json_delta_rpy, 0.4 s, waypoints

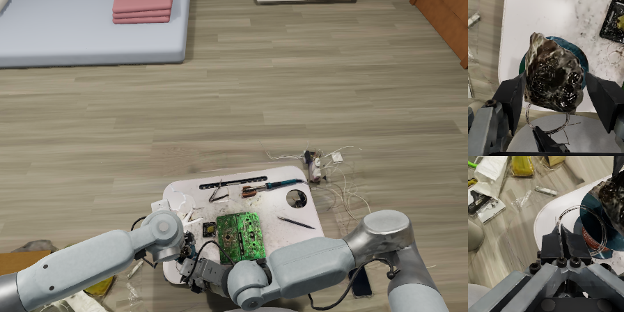R 280 231 338, 24 66 -71, 94 -35 -1, 2. L 354 234 357, 14 4 -99, 27 -96 0, 53. Camera 133 72 1219, 55 -3 -84, -5 -100 0

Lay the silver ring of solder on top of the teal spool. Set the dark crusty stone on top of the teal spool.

{"right": {"position": {"x": 1.8, "y": 2.0, "z": -1.1}, "rotation": {"roll": -0.1, "pitch": -0.4, "yaw": -0.1}, "grip": 0.00}, "left": {"position": {"x": 0.5, "y": -1.0, "z": 0.7}, "grip": 0.12}}
